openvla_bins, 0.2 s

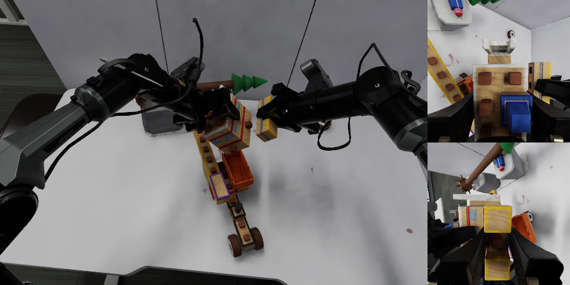R 115 -56 568, -65 10 75, 68 50 53, 31. L 20 -50 582, 68 28 68, 73 -31 -61, 63. Camera 697, 0 -57 -82

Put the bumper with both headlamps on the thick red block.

124 130 130 128 128 128 0 128 128 128 128 128 128 55
